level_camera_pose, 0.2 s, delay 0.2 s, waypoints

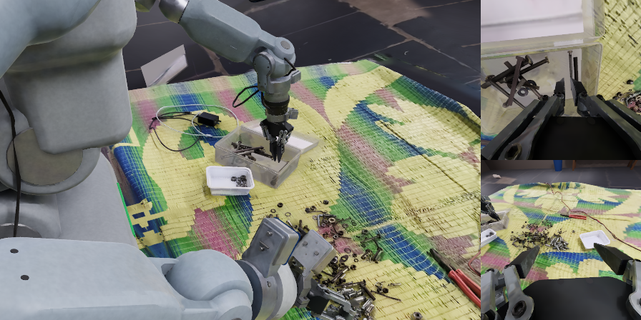R 142 575 470, 61 59 53, 65 2 -76, 101. L 100 760 1056, 5 100 -7, 79 -8 -61, 12. Camera 809, 0 59 81, 100 0 0
R535644367561559553565502424101 L525690514505600493579492439012

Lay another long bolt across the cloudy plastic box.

L515686519500600495570496429019
